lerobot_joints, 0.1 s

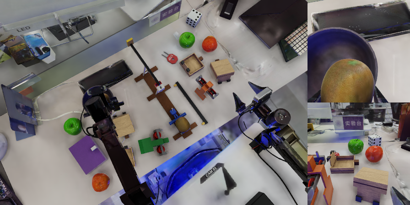R joints -3 0 1 -4 1 3, 244 -320 144, 99 -8 -10, -8 -100 -4, 84. L joints -10 131 120 -39 6 9, 586 175 111, 57 -21 -80, -36 -93 -1, 54. Camera 277 158 1062, 17 -16 -97, -63 -77 1
{"right_j1.pos": -3.3, "right_j2.pos": 0.4, "right_j3.pos": 0.9, "right_j4.pos": -3.8, "right_j5.pos": 1.0, "right_j6.pos": 2.8, "right_grip.pos": 100, "left_j1.pos": -10.1, "left_j2.pos": 131.0, "left_j3.pos": 120.1, "left_j4.pos": -39.2, "left_j5.pos": 6.1, "left_j6.pos": 9.1, "left_grip.pos": 65}

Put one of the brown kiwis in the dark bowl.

{"right_j1.pos": -3.3, "right_j2.pos": 0.4, "right_j3.pos": 0.9, "right_j4.pos": -3.8, "right_j5.pos": 1.0, "right_j6.pos": 2.8, "right_grip.pos": 100, "left_j1.pos": -9.8, "left_j2.pos": 131.4, "left_j3.pos": 120.4, "left_j4.pos": -38.0, "left_j5.pos": 5.3, "left_j6.pos": 6.9, "left_grip.pos": 16}
